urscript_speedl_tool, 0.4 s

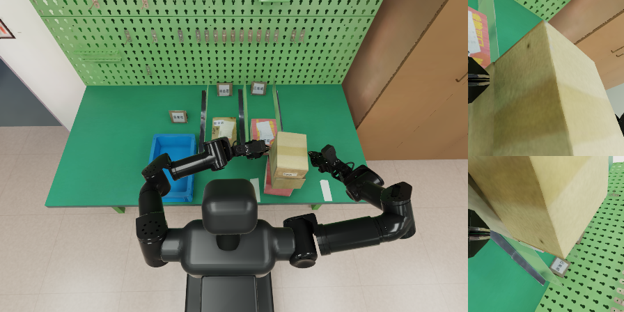R 390 1091 645, -45 50 74, 77 -21 60, 0. L 172 1083 673, 78 50 38, 16 43 -89, 0. Camera 1337, 1 86 50, 100 -1 0

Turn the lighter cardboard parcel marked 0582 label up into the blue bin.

speedl(in_tool([0.001, -0.001, 0.000, 0.00, 0.00, -0.01]), a=5) # right
rq_move(254) # right
speedl(in_tool([0.000, -0.002, -0.001, 0.00, 0.00, 0.00]), a=5) # left
rq_move(255) # left
